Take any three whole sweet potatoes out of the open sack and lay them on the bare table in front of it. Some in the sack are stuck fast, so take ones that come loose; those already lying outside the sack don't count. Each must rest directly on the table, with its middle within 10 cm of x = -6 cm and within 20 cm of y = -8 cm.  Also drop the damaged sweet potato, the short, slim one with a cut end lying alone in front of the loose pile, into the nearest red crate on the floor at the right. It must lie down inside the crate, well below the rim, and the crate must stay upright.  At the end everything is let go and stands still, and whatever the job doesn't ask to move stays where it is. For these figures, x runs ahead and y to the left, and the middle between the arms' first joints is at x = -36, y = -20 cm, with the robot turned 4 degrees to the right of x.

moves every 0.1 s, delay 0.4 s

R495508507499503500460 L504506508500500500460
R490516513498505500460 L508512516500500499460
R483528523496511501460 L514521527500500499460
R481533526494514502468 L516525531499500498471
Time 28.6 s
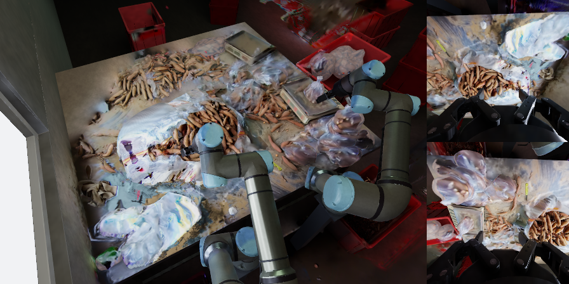C552 R635716487479588543412503452088 L481715408479587545410501456088

R475543533491521502483 L520533540499500498488
R473549536489525502494 L521537544499500497494
R471554538488530503500 L524543550499500496500
R473553536488532503500 L524545550499500495500
R475552534487533503500 L523549551499501495500
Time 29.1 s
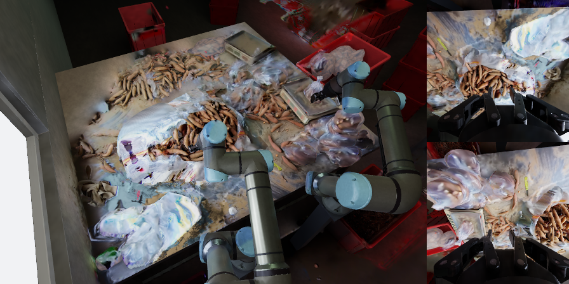C552 R629727496485590540405499468040 L487724419481588544410503456040

R476552533487533503500 L521550550499501495500
R477554531487532503500 L518552549499501495500
R477557530487532503500 L517554547499500495500
R478562528487532503500 L513552541499500497500
R479566528487532503500 L510550536499500497500
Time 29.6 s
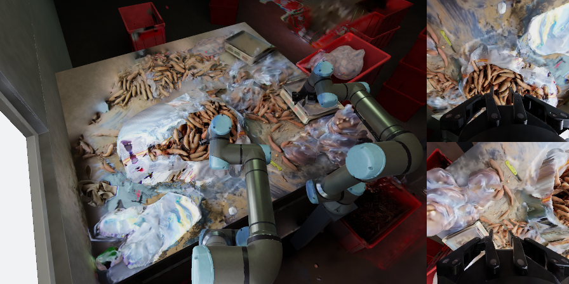C552 R617752512498597525402493518040 L497744442488589543410509457041

R482566523489527502500 L506543529
R485563519491523502500 L503539524
R490554511495514501500 L500529516
R493548509497509501500 L499525512
R496536504499503500500 L499513506
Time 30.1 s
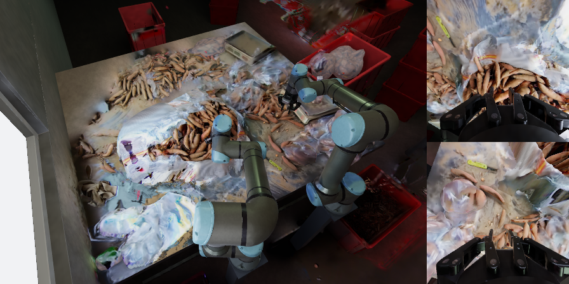C552 R607780525501600505423497564040 L503767461493590542411513457041

R498530502 L499506502
R499516500
R500508500
hold
hold
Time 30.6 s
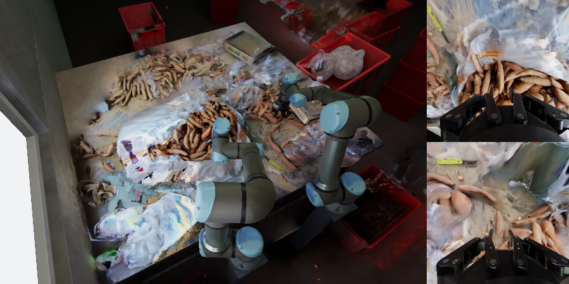C552 R604799528500600500433500574040 L503776466493590542411513457041

R500508499 L500508503
R500515499499501501500 L499516506
R499523499499502501500 L499524510501499500500
R499526499500503501500 L498526510
R500526499 L499524510
R500525499 L499520509
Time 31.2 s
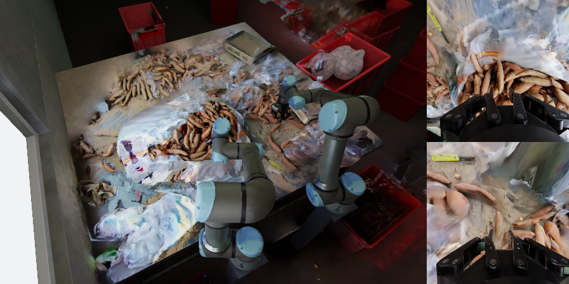C552 R604803528500600500433500574040 L503778466493590542411513457041

R500520500 L499514507
R500518499 L498511505
R500512499 L499506503500500500460
R500510499 L499504502500500500460
R500505500500500500460 L500501501500500500462
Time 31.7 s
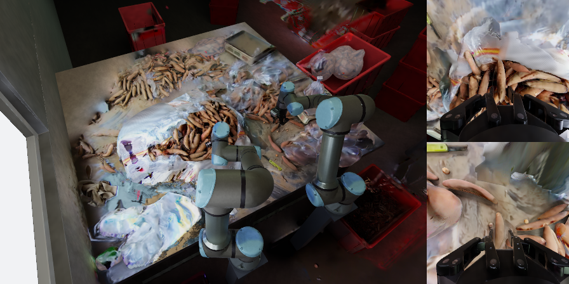C552 R604813528499600500435499576040 L502787470493590543411514456041

R500504500500500500460 L500501501500500500477
R500501500500500500461 L500500501500500500477
R500501500500500500473 L500500501500500500477
R500501500499500499473 L500494498
R500501500499500499473 L501489495
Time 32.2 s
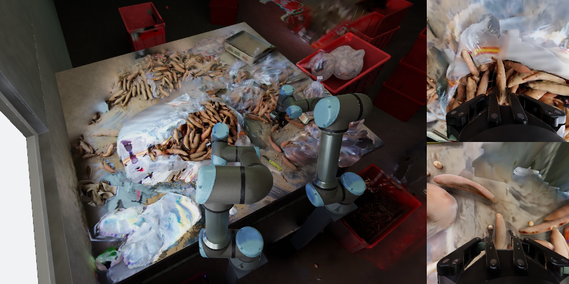C552 R604818528499600500435499576033 L502790471493590543411514456024

R500495499 L503478491
R500489499 L504473490
R501478498 L506466488
R501470500 L507462488
R503461498 L508464489
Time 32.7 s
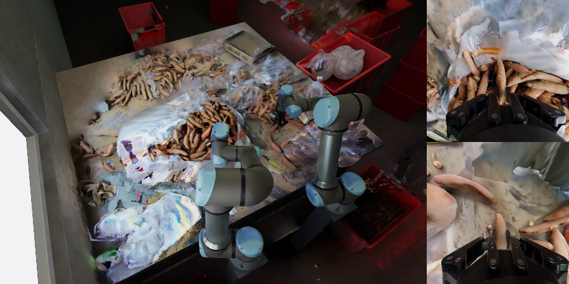C552 R604818528500600500435500576027 L502787470493590543411514456024

R505456498 L508469492
R507454496 L505482496
R507455495 L503491499
R507462495
R506467496
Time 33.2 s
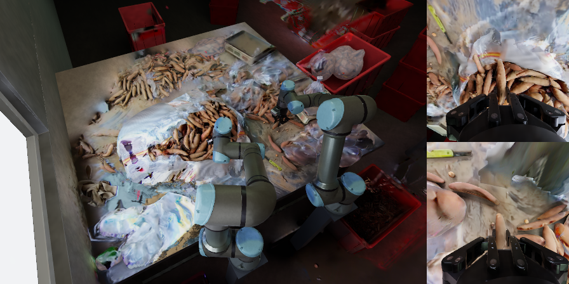C552 R605805526500600499435501576027 L505772464493590542411514456024

R504481498
R501491500
R500498501
R500498501
R500498501
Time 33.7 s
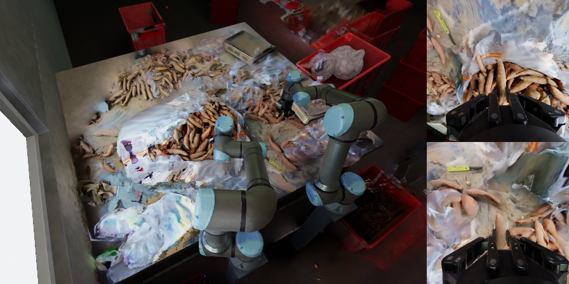C552 R607790524500600499435501576027 L506770464493590543411514456024

R500498501
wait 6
R504490497 L504499490498500500490
R508480495 L509499479496500499490
R517467489 L516499463491500497490
R522463486 L519501456488499496490
R534459478 L523503445483499494490
R541459474 L525507438479500493490
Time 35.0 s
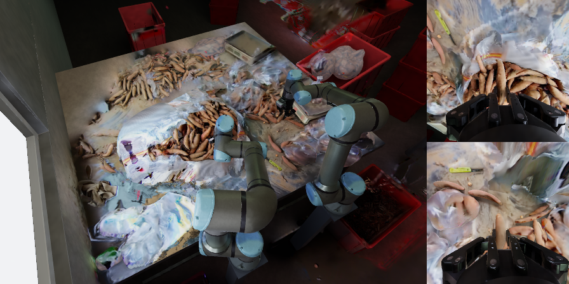C552 R609786523500600499435501576027 L507769461493591541411513456024

R552462468 L526515432475500492490
R557466466 L527521431473500491490
R562473464 L524535436473499491490
R564476465 L522546441474500491490
R565481465 L516559457477500493490
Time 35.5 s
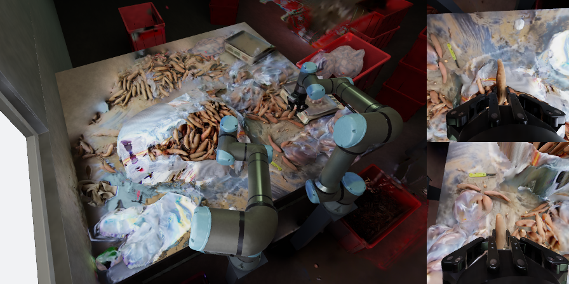C552 R624768514500600500435500576027 L517771436501599515412508453024

R566484466 L511565467481500494490
R567488466 L505563482488499496490
R568490466 L503558488495500498490
R569493466 L501547496
R569495467 L500541497
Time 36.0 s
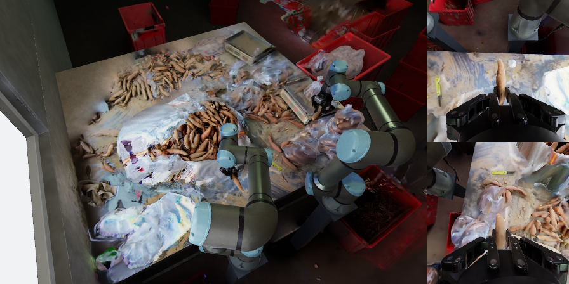C552 R650758500500600500435500576027 L526789414513597480413501450024

R569497468 L500527499
R569498468 L500520498
R569501468 L500510498499500500520
R570502468 L500507498499500500520
R570505469 L500502498499500500520
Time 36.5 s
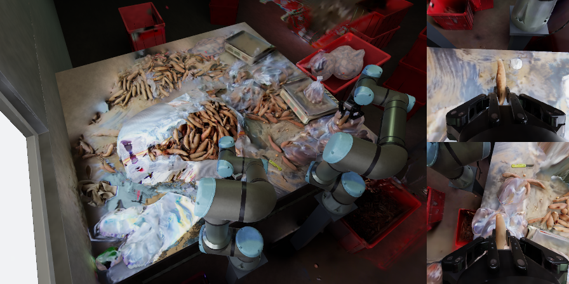C552 R681754485500600500435500576027 L527811411515595474413500450024

R570506470 L500501499500500500511
R570509472
R571510472
R571513472
R571514472
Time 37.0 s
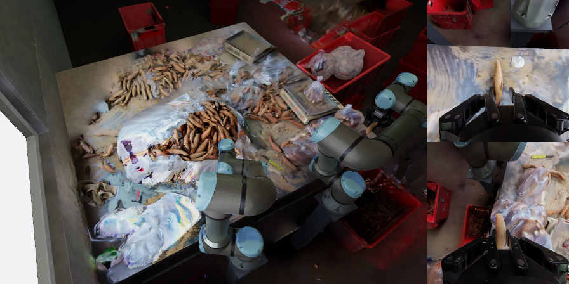C552 R716754469500600500435501576027 L527815411515595473413500450044

R569518473
R569521474
R567527475
R567530476
R561536478
